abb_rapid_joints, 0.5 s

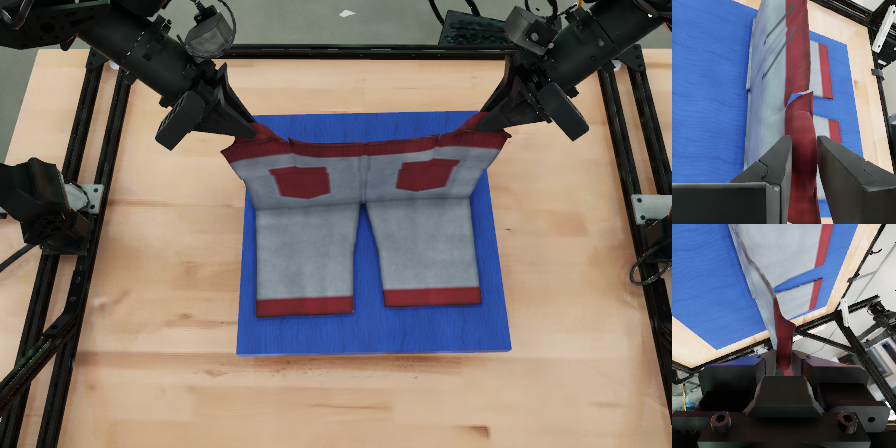R joints -27 72 68 -48 -37 -5, 53 -135 267, -30 70 -65, -91 -2 41, 12. L joints 25 68 65 -47 31 -1, 39 143 269, -26 -72 -65, -91 -5 42, 11. Camera -309 22 801, 39 2 -92, 2 -100 -2
T_ROB_R: MoveAbsJ [-26.6,72.3,67.6,-47.6,-36.6,-5.1], vmax, fine, tool0;
T_ROB_R: g_MoveTo 11.9;
T_ROB_L: MoveAbsJ [25.4,67.7,65.0,-46.9,31.4,-0.8], vmax, fine, tool0;
T_ROB_L: g_MoveTo 11.2;

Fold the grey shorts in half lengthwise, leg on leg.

T_ROB_R: MoveAbsJ [-28.5,73.5,67.0,-47.5,-38.7,-6.4], vmax, fine, tool0;
T_ROB_R: g_MoveTo 0.0;
T_ROB_L: MoveAbsJ [27.5,69.5,65.0,-47.5,33.5,1.0], vmax, fine, tool0;
T_ROB_L: g_MoveTo 0.0;
